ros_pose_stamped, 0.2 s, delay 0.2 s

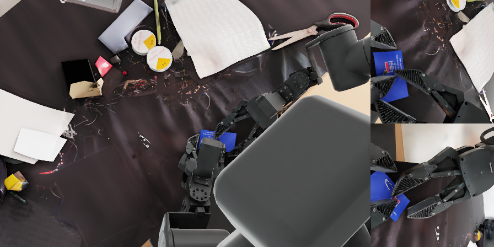R 188 -63 15, -2 84 -54, 100 2 -1, 46. L 211 -31 16, 43 -52 -74, -79 -61 -3, 47. Camera 138 91 1028, 14 -11 -98, -60 -80 0
right_pose: {position: {x: 0.1881, y: -0.0631, z: 0.0146}, orientation: {x: -0.616, y: -0.626, z: -0.331, w: 0.345}}
right_gripper: {position: 0.0459}
left_pose: {position: {x: 0.2112, y: -0.0312, z: 0.0163}, orientation: {x: 0.834, y: -0.414, z: 0.333, w: 0.147}}
left_gripper: {position: 0.0467}

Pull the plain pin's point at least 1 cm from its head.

right_pose: {position: {x: 0.1840, y: -0.0680, z: 0.0068}, orientation: {x: -0.622, y: -0.628, z: -0.320, w: 0.341}}
right_gripper: {position: 0.0454}
left_pose: {position: {x: 0.2154, y: -0.0368, z: 0.0113}, orientation: {x: 0.782, y: -0.518, z: 0.299, w: 0.178}}
left_gripper: {position: 0.0454}
